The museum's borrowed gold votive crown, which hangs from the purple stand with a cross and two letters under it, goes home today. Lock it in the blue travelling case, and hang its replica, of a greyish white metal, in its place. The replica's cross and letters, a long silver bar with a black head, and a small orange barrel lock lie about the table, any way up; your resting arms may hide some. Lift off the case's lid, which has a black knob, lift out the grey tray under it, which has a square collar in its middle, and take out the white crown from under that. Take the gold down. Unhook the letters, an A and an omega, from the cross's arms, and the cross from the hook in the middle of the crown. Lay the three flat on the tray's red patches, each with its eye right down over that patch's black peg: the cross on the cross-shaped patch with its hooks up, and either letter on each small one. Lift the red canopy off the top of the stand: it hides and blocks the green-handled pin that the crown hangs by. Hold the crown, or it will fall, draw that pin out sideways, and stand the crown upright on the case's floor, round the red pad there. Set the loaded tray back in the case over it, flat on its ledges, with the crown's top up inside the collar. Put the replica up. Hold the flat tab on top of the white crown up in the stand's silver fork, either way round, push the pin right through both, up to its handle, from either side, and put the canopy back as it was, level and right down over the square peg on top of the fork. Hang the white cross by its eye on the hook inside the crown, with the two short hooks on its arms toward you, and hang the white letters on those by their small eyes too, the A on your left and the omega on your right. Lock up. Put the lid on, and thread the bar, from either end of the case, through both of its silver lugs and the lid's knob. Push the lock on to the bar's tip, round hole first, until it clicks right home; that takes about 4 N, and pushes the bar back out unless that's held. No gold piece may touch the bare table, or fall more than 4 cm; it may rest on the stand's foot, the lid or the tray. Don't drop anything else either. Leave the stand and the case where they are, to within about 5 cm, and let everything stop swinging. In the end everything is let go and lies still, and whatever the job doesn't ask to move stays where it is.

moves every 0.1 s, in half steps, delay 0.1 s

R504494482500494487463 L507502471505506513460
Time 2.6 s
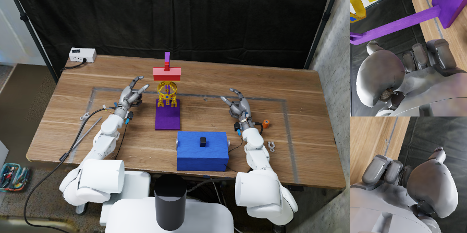C554 R565790490424475560452459423095e595763345 L470781498590480539472544586095e418762359

R506490465498486474463 L517504443507512526460
R507490471498490479486 L514506450506508520480
R505488468499490480500 L518506448506508520500
R503488458499486476500 L523504436508510523500
R508488464499488478500 L519502442508510519500
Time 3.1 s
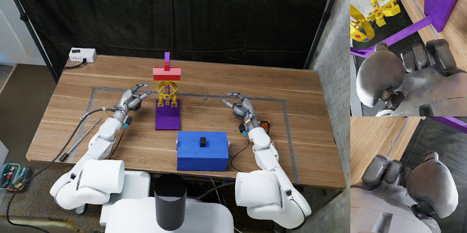C554 R566788483416490553452466419056e604759340 L473781487594494532471533590051e411760353

R507486462500486479500 L520504440509510520500
R505488454499484476500 L522502434510510524500
R509488461498488479500 L520498440509508520500
R505486459499486480500 L520500440509506520500
R506488452499484478500 L523502433512508523500
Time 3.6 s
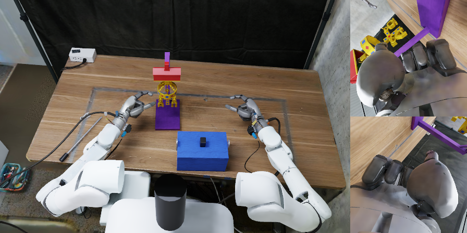C554 R568785472410509542457475413056e616748333 L479781471596512525473519594051e402754344

R510488459499486478500 L524504438510508519500
R507486458499486478500 L526504439509508520500
R507486453500486475500 L532502436510508524500
R507488458500486479500 L528500442510506519500
R505488459500486479500 L535500443509506520500
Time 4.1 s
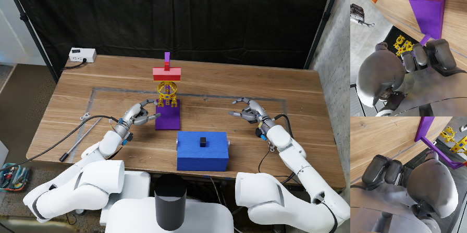C554 R570782463409525532463482409056e624737328 L485782458594527521477505597051e396749339

R507488453500486475500 L541502440509506525500
R505486459499488478500 L541496444509506520500
R504488460499488478500e510470472 L547496448507506521500
R505490459500486475500e505482466 L555496450506506524500
R508486464502490478500 L556490452506506520500
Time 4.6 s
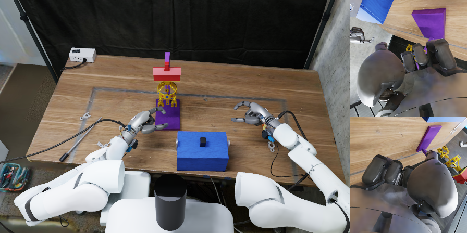C554 R571779452413544521471489405056e629726324 L494783446587545520481493598051e393744335

R509484466502490478500 L557490454502506521500
R506488460500488475500e500492466 L562492454500508525500
R505488466499490478500e496506466 L560486459502508521500
R505482470501492477500 L561484461500508521500
R505482468501490472500 L565488456495508525500
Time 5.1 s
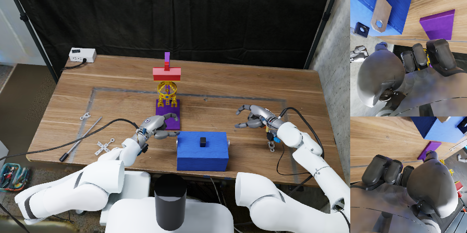C554 R573777444422561513479494402056e629723316 L507782436576563517488488598051e393744337

R503486471501492477500 L562482463496506518500
R505488470501492477500e497500477 L564480464491508518500
R505488468499490473500e497500477 L565488461488510524500
R501486477500492479500 L560480468492508515500
R500486479500494479500 L557484472490510512500
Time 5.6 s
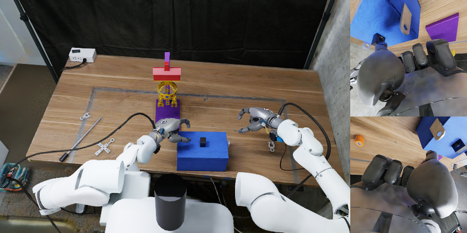C554 R575775436437577508486498401056e629721311 L519781428561579509495493600051e401752347

R504492478499494478500 L550496476489510517500
R500490479500492479500 L549490481491510516500
R501492486500494487500 L538494487494508510500
R501494484500494482500 L520496496e523510513
R501494481499494478500e500500496 L506500499e510510488
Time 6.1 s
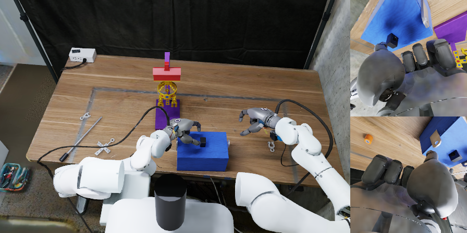C554 R576773432451587504491500400056e629719310 L528780423551586499502500600051e412757362

R497492481499494480500e499502498
R499490489501496488500
R500490491501496486500
R502494487500494482500
R499494485499494480500 Le505508484
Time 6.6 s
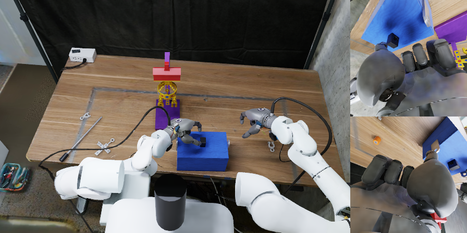C554 R576772428465594502495500400056e630718309 L529780423551586499502500600051e413758361

R500494487500494482500 Le504510482
R495496491500496491500
R497498495
hold
hold
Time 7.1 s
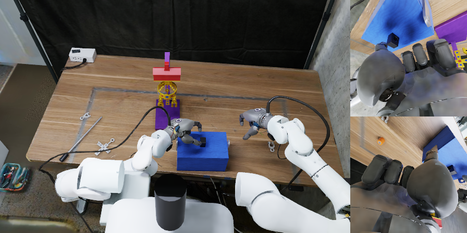C554 R576771426474597501498500400056e630716310 L529780423551586499502500600051e414759359

hold
hold
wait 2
L507512501499498498500
L513524500
L519536497
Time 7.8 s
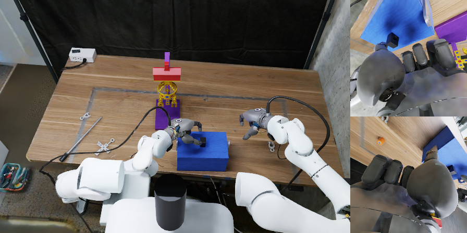C554 R576771426474597501498500400056e630716310 L529781424552586500501500600051e414760358

L520540496
L518534495
L515526494e517514484
L509514495500500500460e512510489
L502506499500498500460
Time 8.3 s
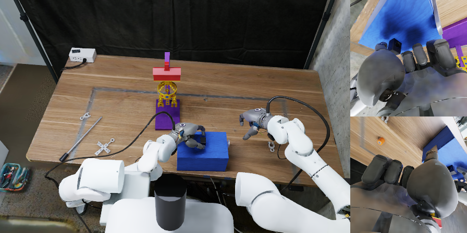C554 R576771426474597501498500400056e630716310 L534788423552586500501500600040e418763356

L498502501500498500474
L500502500500500500474
L498502501500500500474
L498482501499500498490
L498464501499500494490
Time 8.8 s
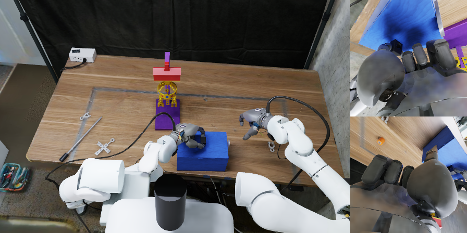C554 R576771426474597501498500400056e630716310 L534789423552586499501500600029e418763355

L499446503501500488490
L498440505504498486490
L496442505503498485490
L498444501501500486490
L496462502502500492490
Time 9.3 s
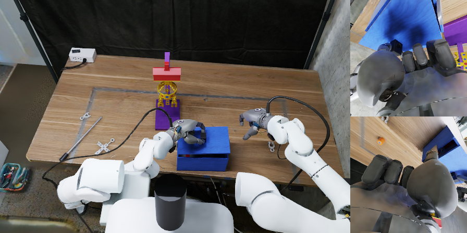C554 R576771426474597501498500400056e630716310 L533778423559580499500501600029e416762354

L499478503
L500494500
L502494499
L503492501
L503494501
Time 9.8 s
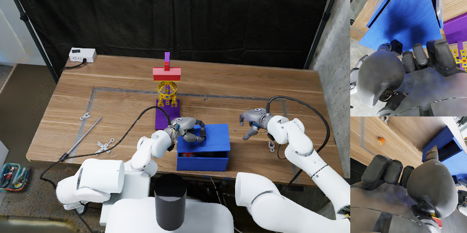C554 R576771426474597501498500400056e630716310 L533775423561579500500500600029e415762354

L502496499
hold
hold
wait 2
R487506500517500498500 L471496502
R472514499533500498500 L444490505
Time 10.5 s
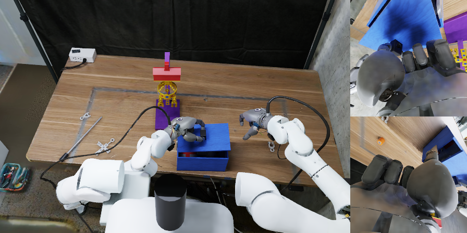C554 R577770426475597504498503400056e630716309 L533775423562579499501500600029e414761353

R459522486530498500500 L421490513502498504490
R462524484523498501500 L417490514
R467520488523498501500 L416492513500498504490
R478518489513500502500 L441496513
R470520486512500501500 L441498518504496503490
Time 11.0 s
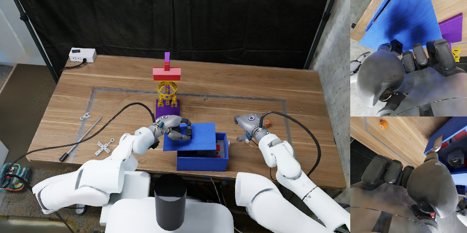C554 R570773426476593528499528404056e626721298 L517773424561579498502501600029e399751346

R460518494520500499500 L433502511501498502490
R443528487522498502500 L414506516501496506490
R459524488513498502500 L439504517503496505490
R459524486490498503500 L439508514501496506490
R452518494478498501500 L432510509
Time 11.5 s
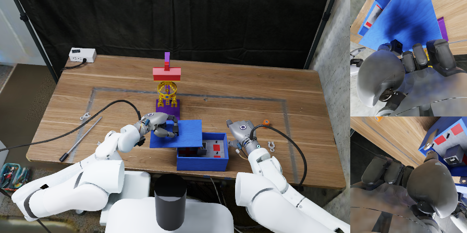C554 R562777424476589539498540408056e625723298 L504772426560580499501500600029e391741337

R440512498476496501500 L414510516
R458504502487496500500e503524548 L436510516
R462506502487498500500e498534547 L437512513498496505490
R454516499479500502500 L431510507
R444514500477498503500 L414510514
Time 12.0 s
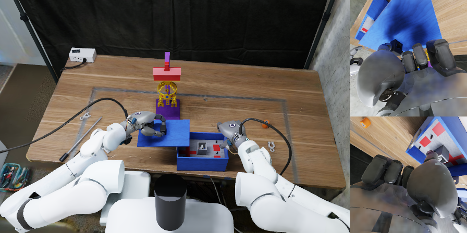C554 R552782423476595522498522403056e627728312 L490773428558581499502500600029e388735326

R462504504488496502500 L439510512
R462508504485498501500e477554546 L445526511500496504490
R456518498476500501500e463576558 L445538507498500505490
R445520502475498504500 L432548509498498505490
R467508506488498502500 L453560509
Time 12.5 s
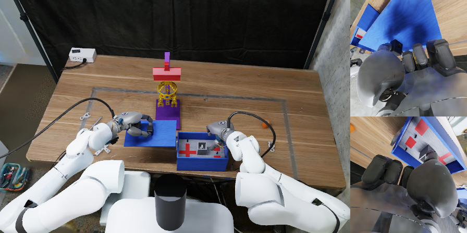C554 R542786422474597503499503400056e623739327 L476778430556583499502500600029e389734319

R488502507 L477574508497496504490
L494584501496498505490e496502518
L500554500e495498516
L497554499
L500564504
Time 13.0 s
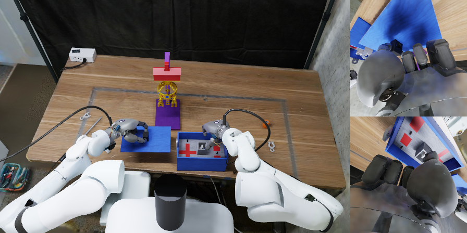C554 R539786422474597500500500400056e620743332 L471792431554584500500500600029e389734319

L499582503497500504490
L500556500
L502546499
L502546504
L501552502
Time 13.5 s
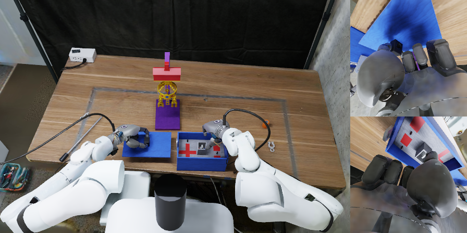C554 R539787423474597500499500400056e620743332 L472806432553585500500500600029e390737323

L501542502
L500526500
L498522501
L498520501
L497522499
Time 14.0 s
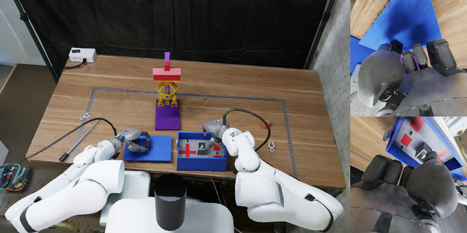C554 R539787423474597500499500400056e620743332 L472813432553585500500500600029e391740325

Re494508494 L497518499
Re494510494 L498516501
L498516501
L498516501
L497514499
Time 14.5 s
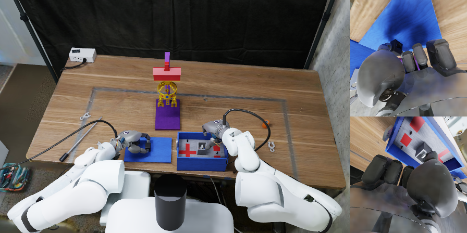C554 R539787423474597500499500400056e620744332 L472817432553585500500500600029e392742325

L497508499
L497504499
L497504499
L497504499
L497504499
L497504499
L497504499
L497504499
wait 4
R496518502 L498502501498500501519
R491536505 L498500501498500501519
R487552500 L500500500500500500517
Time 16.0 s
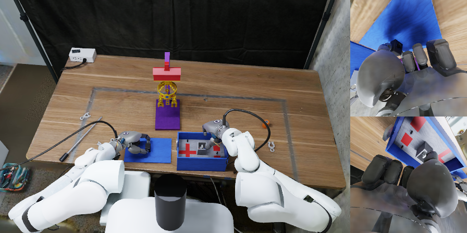C554 R539788424474597501499501400056e619745331 L472818432552585499500501600034e392742325

R485558497 L503496501
R486550494 L493480499
R487542493 L481466499
R491522496499500498460 L474452502
R496510497499500498460 L473452501
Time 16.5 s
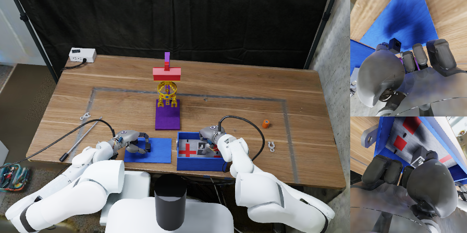C554 R536799424474597500499500400047e616749330 L469815432553585499500501600043e391740325

R497502499498500501466 L485468501
R499502498498500501466 L494486501
R499502498500500500466 L502496499
L503496501
R499476498 L503496501
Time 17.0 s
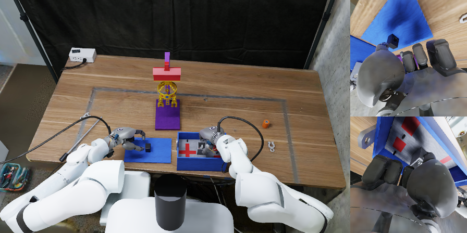C554 R536800423475597500499500400037e615750330 L467810432552585499500501600043e389737323

R499452498 L503496501
R497432504 L503496501
R498428505
R498432505
R498440505
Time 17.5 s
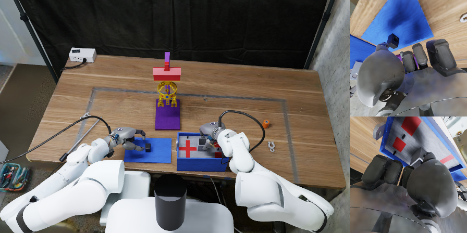C554 R536789423475597499499498400037e616749334 L467810432553585499500501600043e389737323

R498450505
R498468505
R498472505e509486518
R499474503e512482519
R499474503
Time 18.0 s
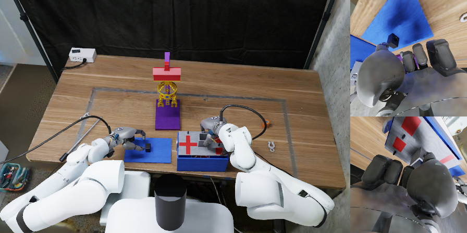C554 R536781423475597499499499400037e617747338 L467810432553585499500501600043e389737323

R498478501
R498480501
R499478503
R499478503e512480519
R497482504e514478518
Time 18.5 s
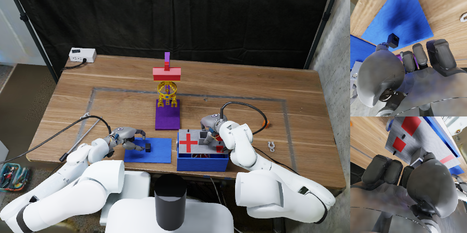C554 R536777423475597499499499400037e618745341 L467810432553585499500501600043e389737323

R499488503
R498494501
R498496501
R498496501
R499496503
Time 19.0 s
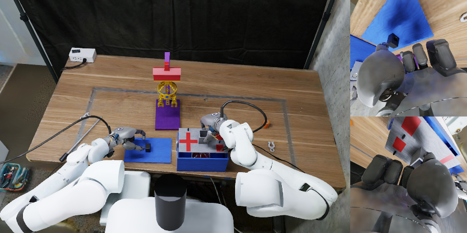C554 R536775423475597499499499400037e619743343 L467810432553585499500501600043e389737323

R500496500
hold
hold
hold
hold
R509492520500502500490 L503472510502496499491
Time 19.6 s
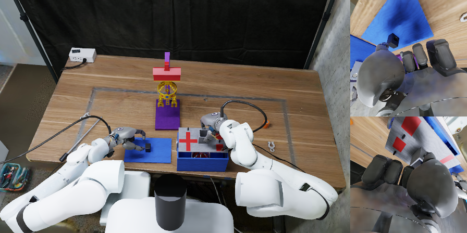C554 R536775423475597500499500400037e619743343 L467810432553585499500501600043e389737323

R518484538500506500490 L508444519503492496491
R525476552503510501490 L509428522503490494500
R515482537503506501490e507480526 L507452514502494495500
R518490543502508499490e507478530 L506452515503496496500
R527494556500510500490 L503442519502494495500
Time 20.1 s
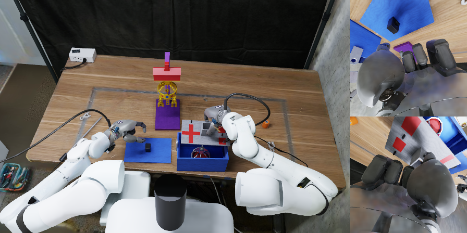C554 R539772431474597502494500400037e619741348 L469798436555583503495499600036e389736322

R530496565500514500490 L506426524503494494500
R521494548502510499490 L502450517
R519506544500510500490e499486528 L505448518503498496500
R523518551498514501490e498486530 L505440522500496496500
R533522562499516498490 L506426528503496496500
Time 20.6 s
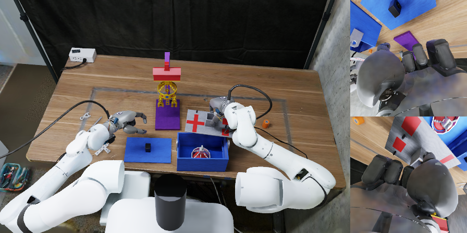C554 R545772444474596504485500401037e619739354 L471784440559581505492499600036e389736323

R520514542500510500490 L505446522
R519518540500512500490 L504446520503498496500
R525526548500516500490 L505440522502498495500
R532532556498520501490e486500530 L505426531504498495500
R522522538498514501490e493492526 L503448523
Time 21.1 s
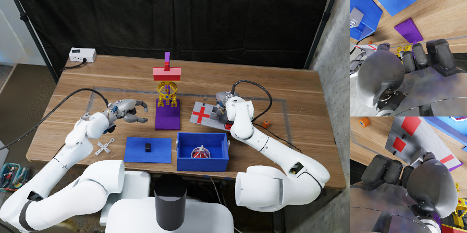C554 R552777456475596508472500404037e616740360 L472770445562578507491499600036e388736327

R519526535499514498490 L502446521503498496500
R519538540500518500490 L505438522
R523550544498520501490 L504424529503498496500
R516536530498514501490 L503444523
R512536523500516500490 L502444521504500495500
